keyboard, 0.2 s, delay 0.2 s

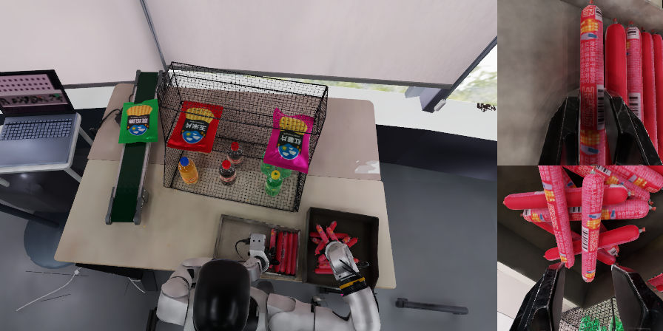R 283 1012 199, 12 92 36, -90 26 -35, 34. L 92 1095 206, 45 71 54, 88 -46 -13, 15. Camera 1113, 1 90 44, 100 -1 0

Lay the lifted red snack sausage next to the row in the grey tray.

R> d2 f19 w3 k1 q1 l2 x4 L> d1 z13
